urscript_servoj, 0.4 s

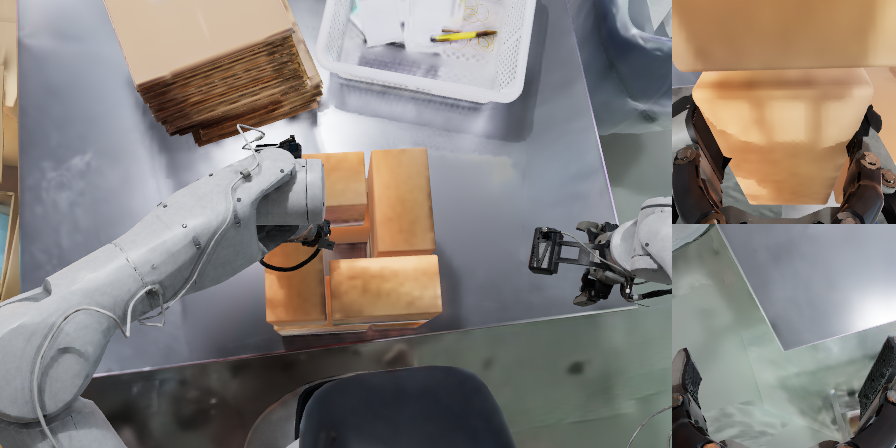R joints -93 30 79 -116 -12 -39 43, 312 -398 191, 4 9 -100, 94 -35 0, 120. L joints -39 -71 30 -92 -55 51 -60, 398 68 280, -2 1 -100, -8 -100 -1, 88. Camera 189 28 1261, 22 -3 -97, -13 -99 0
servoj([-1.6195, 0.5214, 1.3837, -2.0175, -0.2098, -0.6737, 0.7533]) # right
rq_move(1) # right
servoj([-0.6772, -1.2343, 0.5163, -1.6108, -0.9607, 0.8819, -1.0492]) # left
rq_move(68) # left

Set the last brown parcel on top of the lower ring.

rq_move(0) # right
servoj([-0.6796, -1.2336, 0.5172, -1.6143, -0.9698, 0.8906, -1.0424]) # left
rq_move(34) # left
